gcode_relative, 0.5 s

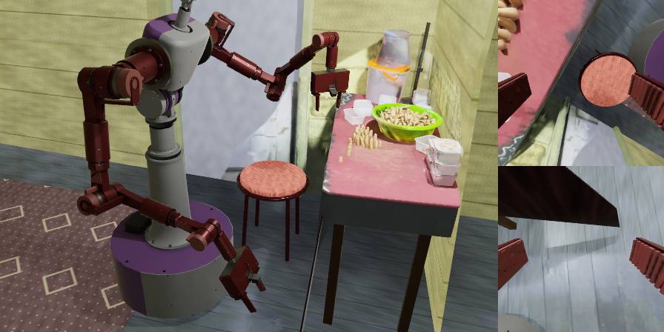R 545 -401 -275, 51 -1 -86, 0 -100 1, 92. L 597 411 120, 1 0 -100, -78 -62 -1, 92. Base. Head 0 31. Camera 879 -1416 804, -29 83 -48, 94 34 0

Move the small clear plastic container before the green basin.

M100 (base) 22.3 -10.8 0.0
